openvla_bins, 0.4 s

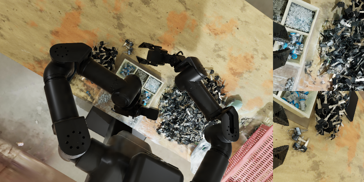R 12 -206 1013, -69 -30 66, 21 -95 -21, 46. L 36 48 1024, 32 -10 94, -24 95 19, 14. Camera 1069, 0 20 -98

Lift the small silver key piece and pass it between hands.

112 122 144 128 128 128 123 101 163 137 105 140 136 0
